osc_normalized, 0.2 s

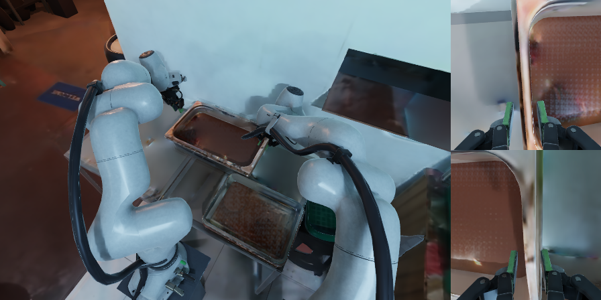R 639 145 150, -9 21 -97, -4 -98 -21, 34. L 632 632 177, 16 -17 -97, -6 -98 16, 34. Camera -90 -27 1066, 53 28 -80, 46 -89 0

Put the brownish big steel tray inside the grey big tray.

[0.018, -0.031, 0.163, -0.004, 0.001, 0.005, 0.26, -0.028, 0.032, 0.158, 0.000, 0.000, 0.000, 0.25]
